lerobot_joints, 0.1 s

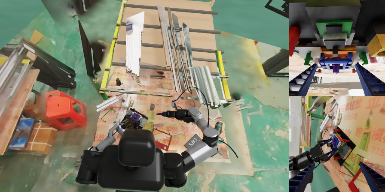R joints -60 -73 84 -75 10 -51 50, 397 -183 181, 20 83 -52, 16 -56 -82, 103. L joints -13 20 -36 -106 6 59 -109, 390 39 55, 52 -27 -81, 46 89 1, 86. Camera 10 -49 1379, 42 1 -91, 5 -100 1
{"right_j1.pos": -59.7, "right_j2.pos": -72.6, "right_j3.pos": 83.5, "right_j4.pos": -75.4, "right_j5.pos": 10.5, "right_j6.pos": -51.3, "right_j7.pos": 50.2, "right_grip.pos": 99, "left_j1.pos": -13.5, "left_j2.pos": 19.6, "left_j3.pos": -36.4, "left_j4.pos": -105.8, "left_j5.pos": 5.8, "left_j6.pos": 59.0, "left_j7.pos": -108.8, "left_grip.pos": 84}

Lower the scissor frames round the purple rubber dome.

{"right_j1.pos": -59.7, "right_j2.pos": -72.6, "right_j3.pos": 83.5, "right_j4.pos": -75.4, "right_j5.pos": 10.5, "right_j6.pos": -51.3, "right_j7.pos": 50.2, "right_grip.pos": 100, "left_j1.pos": -16.1, "left_j2.pos": 20.0, "left_j3.pos": -36.7, "left_j4.pos": -105.2, "left_j5.pos": 8.1, "left_j6.pos": 62.2, "left_j7.pos": -109.6, "left_grip.pos": 71}
